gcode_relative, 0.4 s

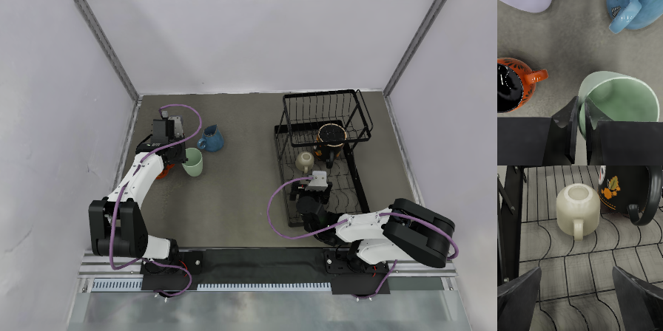R 253 -161 75, 97 -6 -23, -6 -100 0, 75. L 350 285 118, 60 -2 -80, 0 -100 3, 5. Camera -154 20 962, 48 3 -88, 0 -100 -3

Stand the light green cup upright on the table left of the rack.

T1 G91 G1 X29.7 Y-1.3 Z1.2 A0.6 B-0.9 C-0.5 S43.9
T2 G91 G1 X3.5 Y-1.1 Z-14.2 A-1.7 B-0.6 C0.3 S0.0
